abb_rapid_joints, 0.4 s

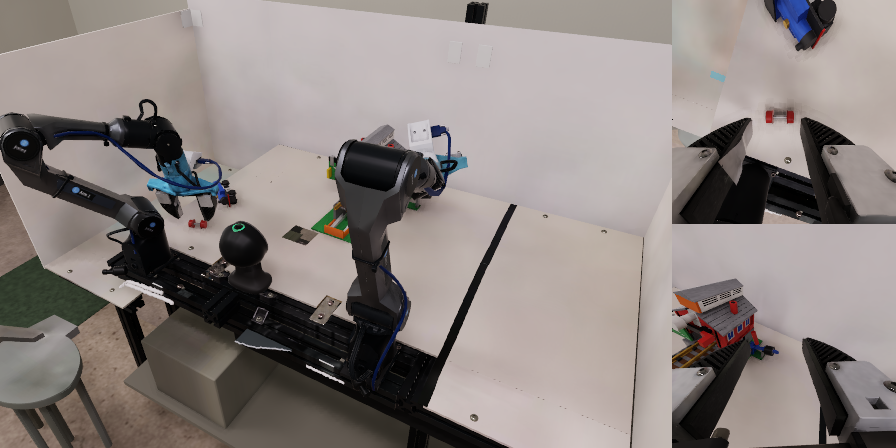R joints 1 74 -35 -41 -19 19, 404 -221 339, 91 25 -33, 35 -89 28, 70. L joints -25 47 -23 13 61 -51, 131 279 195, 24 10 -97, 38 -93 -1, 61. Camera -543 -509 840, 71 40 -57, 49 -87 0
T_ROB_R: MoveAbsJ [0.8,74.0,-35.4,-41.4,-18.7,18.7], vmax, fine, tool0;
T_ROB_R: g_MoveTo 69.8;
T_ROB_L: MoveAbsJ [-25.3,47.3,-22.9,12.9,60.9,-50.6], vmax, fine, tool0;
T_ROB_L: g_MoveTo 60.8;

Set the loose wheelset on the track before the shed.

T_ROB_L: MoveAbsJ [-22.1,50.7,-19.5,12.9,52.6,-48.2], vmax, fine, tool0;
T_ROB_L: g_MoveTo 61.5;
